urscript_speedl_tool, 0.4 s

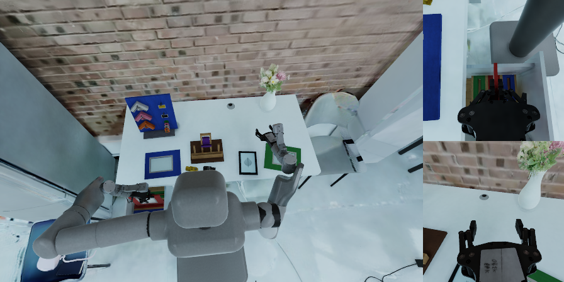R 271 1000 607, -28 28 92, 96 -1 29, 70. L -344 1194 302, 67 74 5, 7 0 -100, 6. Camera 1220, -1 88 47, 100 1 0

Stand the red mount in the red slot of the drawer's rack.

speedl(in_tool([0.000, 0.000, 0.000, 0.00, 0.00, 0.00]), a=5) # right
rq_move(0) # right
speedl(in_tool([-0.096, 0.000, 0.075, 0.00, 0.08, 0.00]), a=5) # left
rq_move(255) # left
